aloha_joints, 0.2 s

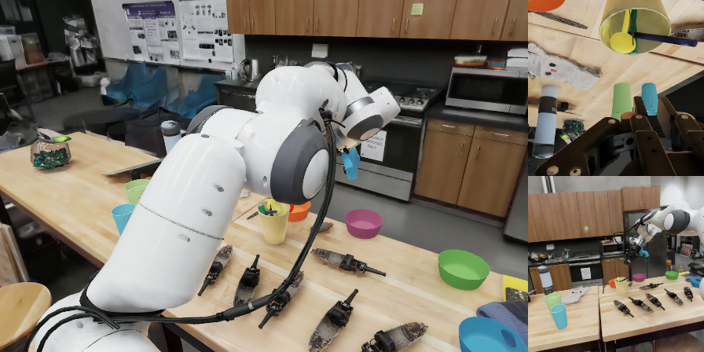R joints -12 40 11 -68 39 90 -115, 688 122 240, -19 72 -67, -97 -26 0, 18. Camera -125 -305 676, 76 48 -43, 52 -85 -4
[-0.215, 0.701, 0.185, -1.192, 0.678, 1.578, -2.015, 0.21]

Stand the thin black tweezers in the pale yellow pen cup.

[-0.206, 0.737, 0.184, -1.147, 0.669, 1.572, -2.004, 0.20]
